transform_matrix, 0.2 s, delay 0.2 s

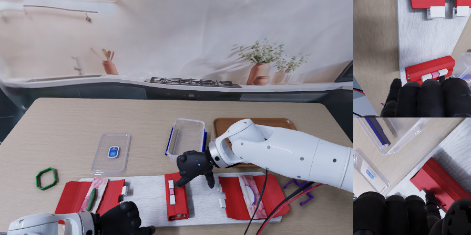R 403 -63 86, 8 -13 -99, -3 -99 13, 92, tips -44 -96 208, -35 -213 200, -10 -146 111, 0 -145 100, 18 -139 91. L 220 125 89, -22 -11 -97, 66 -75 -6, 91, tips -26 87 210, -16 203 208, -2 137 116, 12 137 103, 26 136 94. Camera 84 -9 698, 69 0 -72, -1 -100 0
right matrix: 0.996 -0.035 0.083 0.403 -0.024 -0.991 -0.128 -0.063 0.087 0.126 -0.988 0.086; gripper: 0.092; thumb: -0.044 -0.096 0.208; index: -0.035 -0.213 0.200; middle: -0.010 -0.146 0.111; ring: 0.000 -0.145 0.100; little: 0.018 -0.139 0.091
left matrix: 0.719 0.661 -0.218 0.220 0.654 -0.748 -0.113 0.125 -0.238 -0.061 -0.969 0.089; gripper: 0.091; thumb: -0.026 0.087 0.210; index: -0.016 0.203 0.208; middle: -0.002 0.137 0.116; ring: 0.012 0.137 0.103; little: 0.026 0.136 0.094

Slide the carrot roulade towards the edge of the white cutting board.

right matrix: 0.996 -0.034 0.082 0.402 -0.023 -0.990 -0.137 -0.065 0.086 0.134 -0.987 0.083; gripper: 0.094; thumb: -0.043 -0.096 0.208
left matrix: 0.837 0.529 -0.139 0.287 0.532 -0.846 -0.019 0.115 -0.127 -0.058 -0.990 0.111; gripper: 0.094
